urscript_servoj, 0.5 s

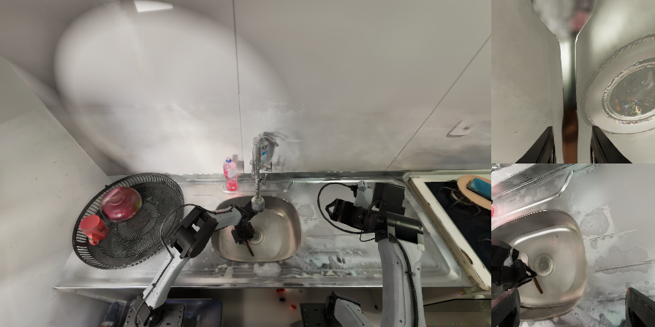R joints -18 63 74 -68 -23 4, 264 -328 396, 61 22 -77, -14 -92 -37, 72. L joints -42 143 95 -41 11 -66, 308 -8 19, -12 -15 -98, 42 -90 9, 27. Camera -59 -40 1013, 66 3 -75, 0 -100 -3
servoj([-0.3165, 1.1061, 1.3000, -1.1799, -0.4051, 0.0753]) # right
rq_move(67) # right
servoj([-0.7293, 2.5037, 1.6586, -0.7142, 0.1940, -1.1596]) # left
rq_move(184) # left

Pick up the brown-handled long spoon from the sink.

rq_move(68) # right
servoj([-0.7298, 2.5197, 1.6705, -0.7211, 0.1923, -1.1592]) # left
rq_move(182) # left
